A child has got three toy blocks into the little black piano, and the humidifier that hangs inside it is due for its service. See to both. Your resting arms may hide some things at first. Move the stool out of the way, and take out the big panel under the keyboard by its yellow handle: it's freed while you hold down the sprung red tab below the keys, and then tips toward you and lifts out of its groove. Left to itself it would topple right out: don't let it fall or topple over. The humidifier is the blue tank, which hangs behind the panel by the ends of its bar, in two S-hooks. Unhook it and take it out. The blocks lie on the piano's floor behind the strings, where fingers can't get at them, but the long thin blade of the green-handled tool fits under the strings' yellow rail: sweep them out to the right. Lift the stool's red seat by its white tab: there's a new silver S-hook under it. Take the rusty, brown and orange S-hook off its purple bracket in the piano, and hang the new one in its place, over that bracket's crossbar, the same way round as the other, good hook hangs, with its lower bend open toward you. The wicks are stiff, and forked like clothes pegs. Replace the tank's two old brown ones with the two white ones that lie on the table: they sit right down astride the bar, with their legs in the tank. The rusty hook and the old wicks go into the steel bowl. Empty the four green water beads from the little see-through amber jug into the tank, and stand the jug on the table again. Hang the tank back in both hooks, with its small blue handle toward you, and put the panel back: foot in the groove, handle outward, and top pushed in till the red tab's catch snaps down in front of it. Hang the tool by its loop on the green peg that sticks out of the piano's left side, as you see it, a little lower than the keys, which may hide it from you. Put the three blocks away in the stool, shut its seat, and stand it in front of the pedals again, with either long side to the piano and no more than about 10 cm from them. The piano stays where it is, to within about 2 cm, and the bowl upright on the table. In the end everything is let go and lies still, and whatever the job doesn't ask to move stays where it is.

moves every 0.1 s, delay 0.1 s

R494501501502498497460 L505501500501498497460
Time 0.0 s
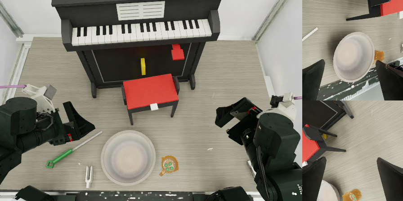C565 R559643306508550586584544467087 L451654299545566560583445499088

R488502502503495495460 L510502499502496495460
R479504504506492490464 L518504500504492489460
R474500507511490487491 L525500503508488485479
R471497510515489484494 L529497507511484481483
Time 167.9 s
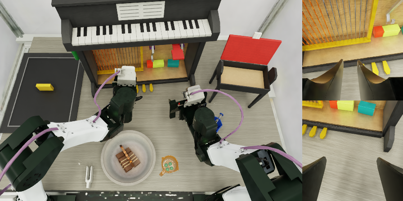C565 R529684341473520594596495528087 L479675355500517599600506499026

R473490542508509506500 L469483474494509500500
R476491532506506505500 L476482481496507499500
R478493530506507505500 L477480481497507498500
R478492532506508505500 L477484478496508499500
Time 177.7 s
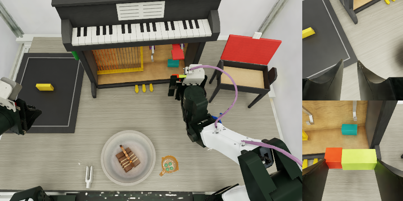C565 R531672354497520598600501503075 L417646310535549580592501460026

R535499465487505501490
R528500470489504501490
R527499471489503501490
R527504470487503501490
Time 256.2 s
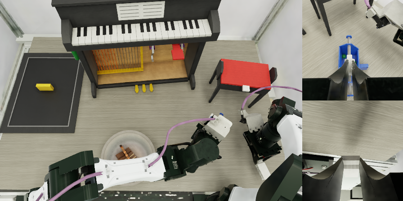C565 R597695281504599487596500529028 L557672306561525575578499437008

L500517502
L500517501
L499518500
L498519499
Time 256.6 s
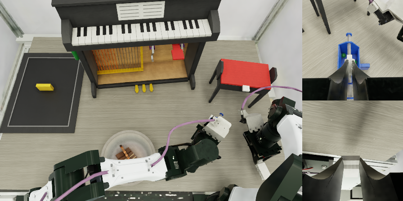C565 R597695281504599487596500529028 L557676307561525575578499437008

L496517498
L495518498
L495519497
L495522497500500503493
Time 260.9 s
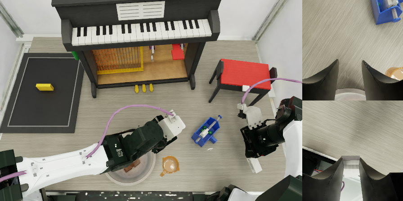C565 R586687286481598508590514542028 L514679303563555554556516419040

R486471519519495510490 L458492500498509509500
R488473518518495508490 L465491500499508507500
R488473519518495509490 L465491500498508507500
R487472519519495509490 L464493499498509508500
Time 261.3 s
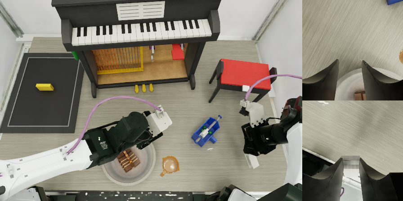C565 R583683289474595518587516547028 L502678305561562550550519416040

R486469521520495510490 L456496500497509509500
R488471519519495508490 L464495499498508507500
R487470519519495508490 L464495498498509507500
R487470519520495509490 L464496498498510508500
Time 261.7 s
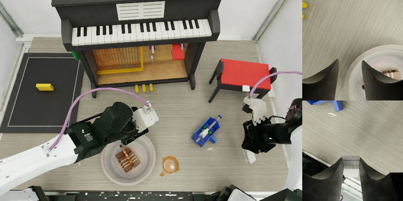C565 R580678292466590527584517551027 L490678308557568546545521413040

R486468520521495510490 L457497500498510509500
R488470519520495508490 L464496499498508508500
R488469520521495507490 L465496498498509508500
R488468521522494507490 L464497497498510508500
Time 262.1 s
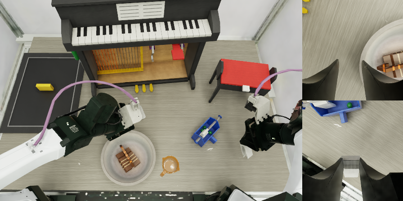C565 R577674295458584536581517556028 L478678310552574541539523411040

R489466523524494508490 L458496501498510509500
R491469521521495506490 L468493500499508506500
R491469521521495507490 L469492500499509507500
R490468522522495507490 L469491501499510507500
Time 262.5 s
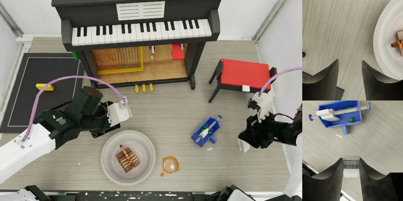C565 R575670299452576544578515560028 L465680311546581537532523408040

R490465524525495507490 L462490506499509508500
R491468521522495506490 L472486507500508505500
R491468520523495506490 L474485508500508506500
R491468520524495506490 L472487508500508508500
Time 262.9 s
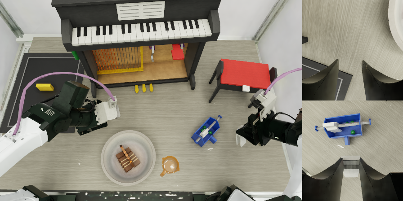C565 R572666302446567550575513564028 L453681313539586532526523406040

R491467522525495507490 L464489511499506510500
R492469519523495506490 L470493510499505509500
R491471519523494506490 L468495510497506510500
R491472518524494507490 L466496511496506512500
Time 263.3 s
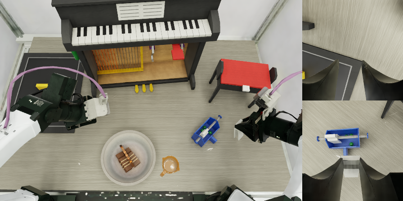C565 R571662305440557556573508568028 L443680316533589530521524405040

R490473519525494508490 L458494514496506513500
R491476516522495507490 L465494512497505511500
R491481515522495508490 L464495510496506512500
R492483516522495508490 L463495510494506513500
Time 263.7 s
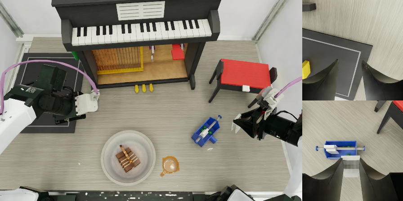C565 R569659309435546561570502572028 L432680320524594525516522404040

R491484516523494509490 L457495514493506514500
R494484515521495508490 L463495512494505512500
R495487516520496509490 L463496510494506513500
R496491516518497510490 L463495510493506514500
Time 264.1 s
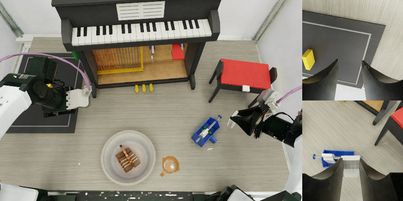C565 R567659311431534563567498574028 L420681325515597519511518402040

R496493516516497511490 L457495514492506515500
R497491514514498510490 L463495512493505513500
R495494512512498509490 L462496511492505513500
R492499509510497508490 L462495510491505514500
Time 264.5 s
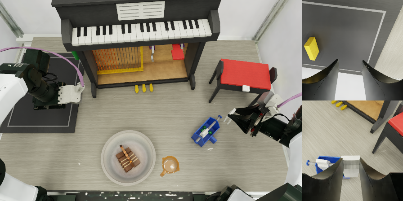C565 R566661314428524565566495575028 L409682330504599514506514401040

R490503508509497507490 L456494515491505515500
R491498507509497505490 L462495512492504513500
R489498503508496505490 L463497512492503512500
R487496499508496504490 L464497514493503512500
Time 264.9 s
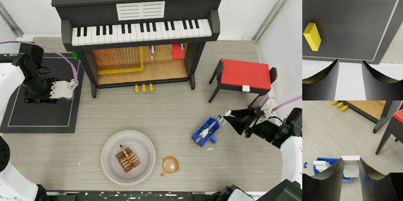C565 R564667315427521566567498574028 L398683335493599508502508400040

R484498495507495505490 L461497520493502512500
R485496495506496505490 L470497514494502509500
R490489499507497504490 L478501515496500507500
R494484502507497503490 L487503515498499505500
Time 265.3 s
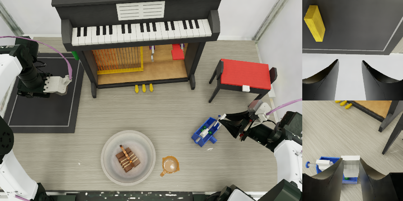C565 R562671314426519564566500575028 L388684342485599504500504400040

R495483502507497502490 L491504519500498503500
R495484502506497502490 L491505518500497503500
R495484502507497502490 L493502513500497502500
R496485502506497502490 L494500511
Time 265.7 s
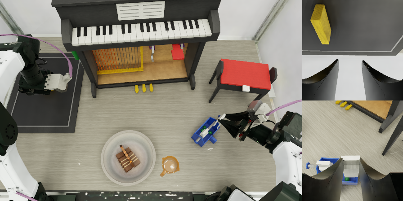C565 R561671314426518564566500576028 L386688347483599502500503400040

R498487502505498502490 L497499510500499502500
R499492501503499501490 L498500509
R500495502 L498501508
R501497502 L499502507499500502500
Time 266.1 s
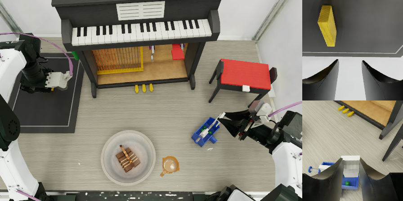C565 R560668314424514564564498577028 L386690349483599502501503400040

R501498502 L499501508
L500500509499501502500
L500498507
L500496505
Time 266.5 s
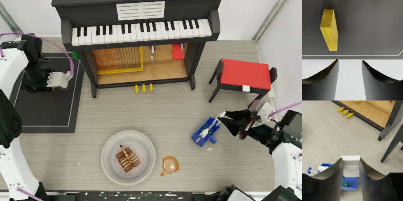C565 R560667314424513564564497577028 L385692351483599502501502400040

L500495502
L500494502
L500494502
L500494502
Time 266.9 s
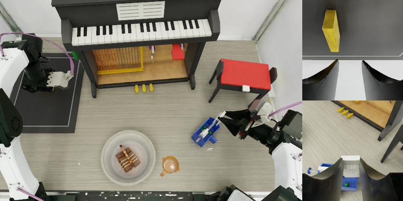C565 R560667314424513564564497577028 L385692352483599502501502400040

L501495501
L501498498
L501500496
L501501497
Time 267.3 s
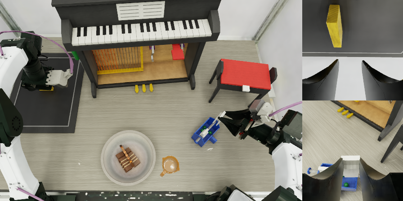C565 R560667314424513564564497577028 L385690352481598502501502400040

hold
hold
hold
hold
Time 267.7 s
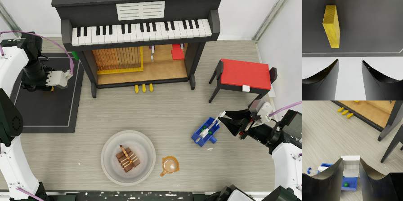C565 R560667314424513564564497577028 L385691352481598501500501400040

hold
hold
hold
R503500503500503499490
R506499507500507499490
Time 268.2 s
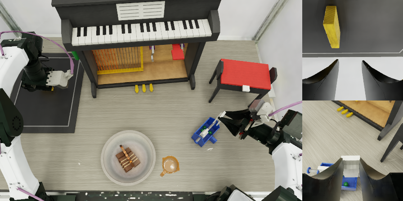C565 R560667314424514564564497577028 L385691352481598501500501400040

R503500505500508499490
R499506501499508501490
R496508499498507502490
R496510498498508503490
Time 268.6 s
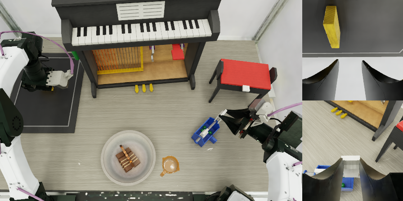C565 R560666315429514569569493573027 L385691352481598501500501400040

R493511494498505503490
R490513491498503503490
R493511493498501502490
R495511495498501502490
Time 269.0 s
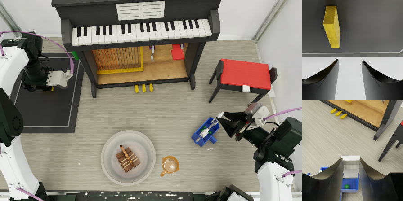C565 R558667314431513571571494570028 L385691352481598501500501400040

R499510498497501502490
R499510498497501502490
R499510498497501501490
R499510498497501501490
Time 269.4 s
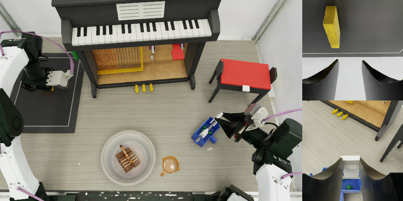C565 R557667313431512571571494570028 L385691352481598501500501400040

R501511500500501500490
R502510502502501499490
R503510503503501498490
R504508504504501498490
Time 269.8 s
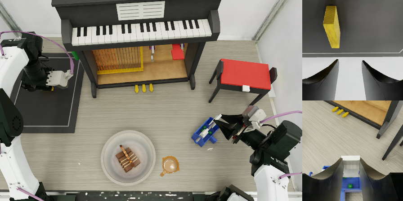C565 R557670313431513571572495570028 L385691352481598501500501400040

R503510504503501498490
R503513503
R503515503
R502516503
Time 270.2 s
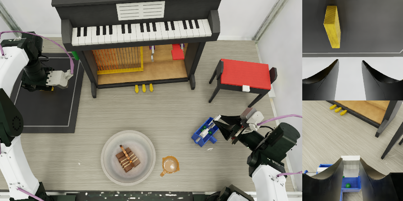C565 R557673313432512572572493569028 L385691352481598501500501400040

R502517502
R501516501
R501511501
R501509502501500499490
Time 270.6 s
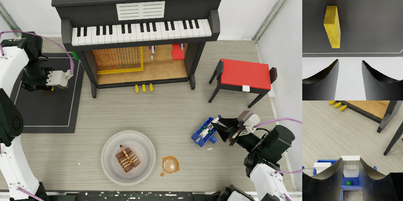C565 R557679313432512572572494569028 L385691352481598501500501400040

R502507502
R501507501
R500508500499500500490
R500508498499500501490
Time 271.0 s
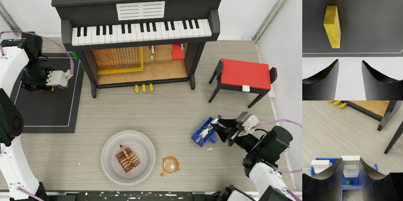C565 R557681314432512572572494569028 L385691352481598501500501400040

R499509498498500501490
R499510497497500502490
R500506499
R500504499
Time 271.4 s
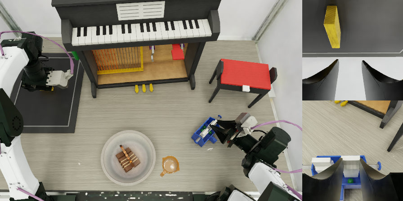C565 R557683313432513572572496569028 L385691352481598501500501400040

R500503500
R500502500
hold
R500502499
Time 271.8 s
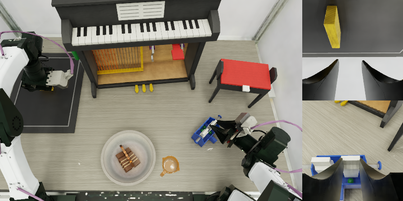C565 R557683313432513572572496569028 L385691352481598501500501400040

R500502499
hold
hold
hold
hold
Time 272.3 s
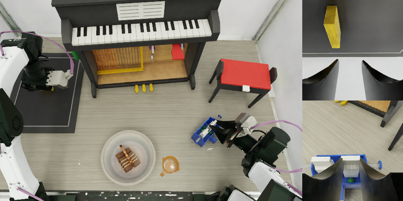C565 R557684313432513572572497569028 L385691352481598501500501400040

hold
R500500500500500500514
R500500500500499500508
R500500500500499500507
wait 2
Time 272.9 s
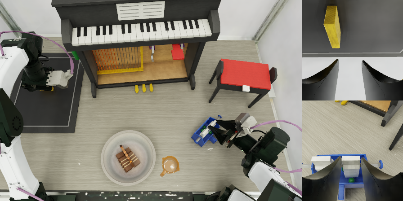C565 R557684313432513572572498569035 L385691352481598501500501400040

hold
R500498501
R496498491498497502500
R492498481495495504500
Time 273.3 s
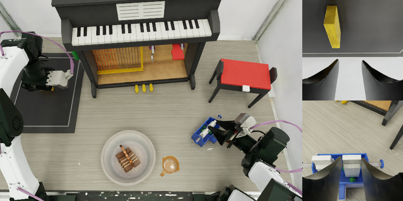C565 R557685312431514571572499570035 L385691352481598501500501400040

R498496478495497500500
R505494479496500496500
R508496481496500493505
R507499480495499493505
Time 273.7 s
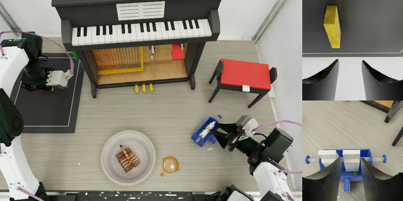C565 R558683309431517570571498570035 L385691352481598501500501400040

R506506481493499493500
R507511481492499493500
R506516482491499493500
R506516485492499493500
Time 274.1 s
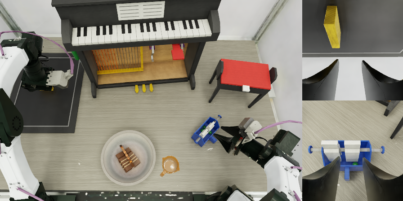C565 R561683305432524569570497571039 L385691352481598501500501400040

R505514488494500493500
R505511491496500494500
R504510492496501496500
R503510493496501498500
